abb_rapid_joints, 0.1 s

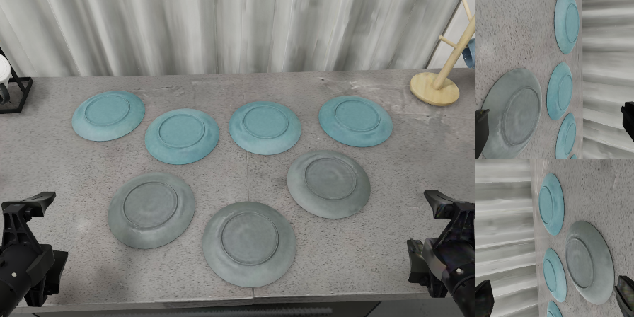R joints -6 43 -29 4 15 86, 271 -312 155, 91 -5 -41, -41 1 -91, 98. L joints -7 48 -33 4 19 -94, 285 272 156, 88 -6 -47, 47 -4 88, 97. Camera 13 -5 657, 62 -2 -78, -3 -100 0
T_ROB_R: MoveAbsJ [-5.9,43.4,-29.1,4.0,14.9,86.1], vmax, fine, tool0;
T_ROB_R: g_MoveTo 98.2;
T_ROB_L: MoveAbsJ [-7.2,47.8,-33.4,3.5,18.6,-94.4], vmax, fine, tool0;
T_ROB_L: g_MoveTo 97.5;

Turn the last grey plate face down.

T_ROB_R: g_MoveTo 98.1;
T_ROB_L: MoveAbsJ [-5.0,46.3,-31.2,7.3,17.5,-97.9], vmax, fine, tool0;
T_ROB_L: g_MoveTo 98.2;
